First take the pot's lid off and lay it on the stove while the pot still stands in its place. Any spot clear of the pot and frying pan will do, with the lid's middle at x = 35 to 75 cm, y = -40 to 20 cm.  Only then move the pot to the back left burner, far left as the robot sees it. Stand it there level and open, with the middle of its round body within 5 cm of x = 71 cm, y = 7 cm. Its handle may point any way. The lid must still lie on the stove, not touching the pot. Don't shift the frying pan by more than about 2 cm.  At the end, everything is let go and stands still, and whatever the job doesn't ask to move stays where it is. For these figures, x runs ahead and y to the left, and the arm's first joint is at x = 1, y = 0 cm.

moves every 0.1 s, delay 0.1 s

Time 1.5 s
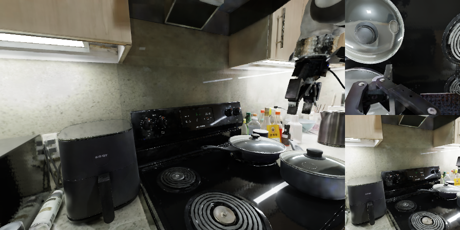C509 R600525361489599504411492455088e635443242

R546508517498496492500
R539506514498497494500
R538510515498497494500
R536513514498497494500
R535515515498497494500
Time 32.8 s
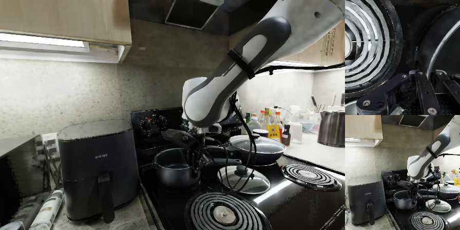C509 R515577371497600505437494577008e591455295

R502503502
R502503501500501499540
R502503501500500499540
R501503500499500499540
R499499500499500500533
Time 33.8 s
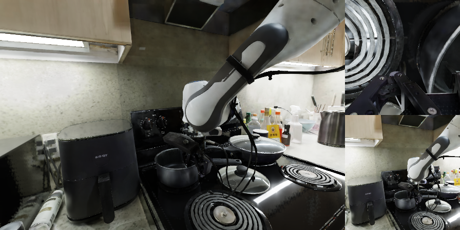C509 R516580372498600505437495578053e590456295

R497492499
R497492499
R497492499
R497493499
R498494498
R499484497
R500474496
R501457495
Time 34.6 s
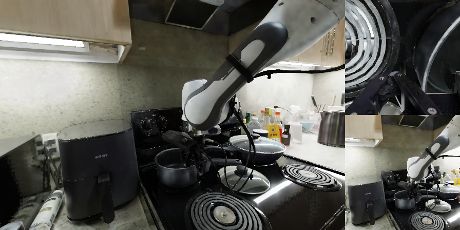C509 R514577373497600507437493578053e591455294

R503443493
R504432491
R503427490497499499500
R503433489497499500500
R502440488496499500500
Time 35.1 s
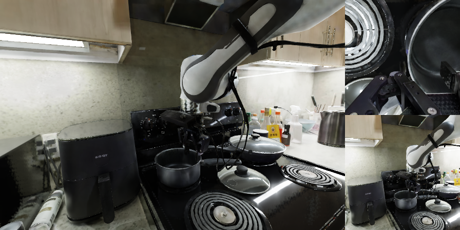C509 R515555375498600509438492578053e595451289

R502462488496499500500
R502480489496498500500
R502494490495498500500
R501500490495498500500
R501501491495498500500
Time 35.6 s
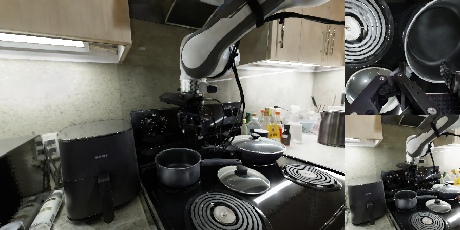C509 R515545374498600509438492578053e597448285

R501500492496498500500
R501500492496498500500
R501500492496498500500
R501500492496498500500
R501500492496498500500
R500500493496498500500
R500499495497498501500
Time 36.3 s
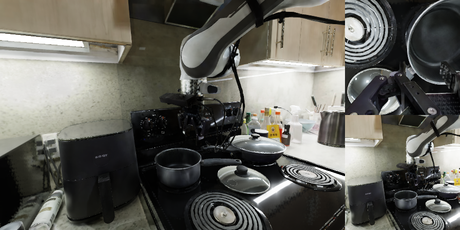C509 R515546372498600506438494578053e597448285

R499498498
hold
hold
hold
hold
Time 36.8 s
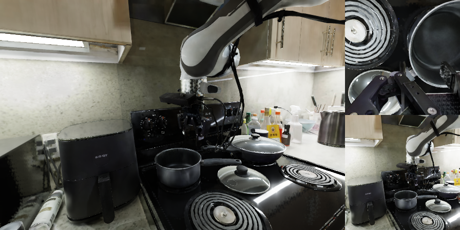C509 R515546372497600505437494577053e597448285

hold
hold
hold
hold
hold
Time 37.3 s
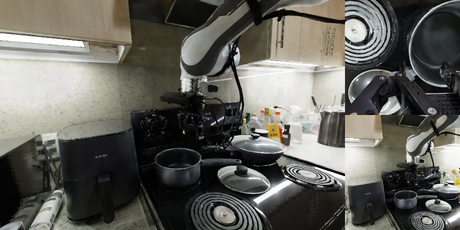C509 R515545372497600505437494577053e597448285

hold
hold
hold
hold
hold
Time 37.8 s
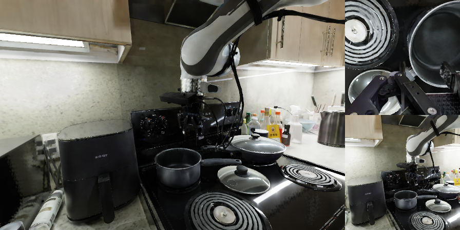C509 R515545372497600505437495577053e597448285

hold
hold
hold
hold
hold
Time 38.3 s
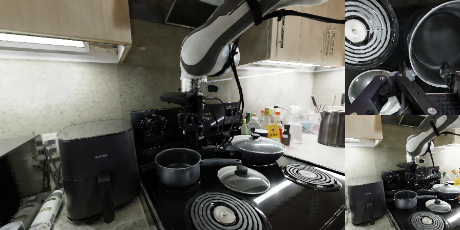C509 R515545372497600505437495577053e597448285

hold
hold
hold
hold
hold
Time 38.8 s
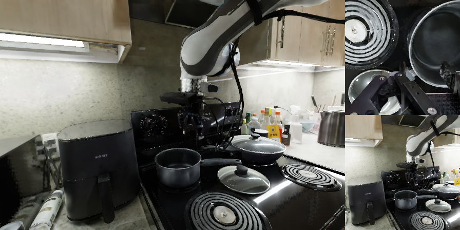C509 R515545372497600505437495577053e597448285

done
